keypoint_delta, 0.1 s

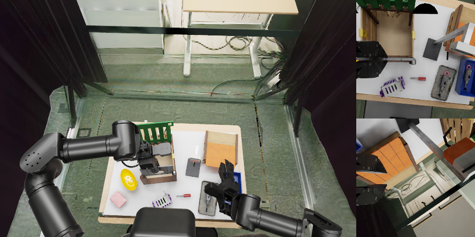R 236 1127 334, 6 43 90, 59 -74 31, 24. L -104 1048 293, 17 98 2, 10 0 -99, 5. Camera 1292, 0 88 47, 100 0 0

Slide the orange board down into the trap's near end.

R500514480493498503491486507 L500468501498499505499499495
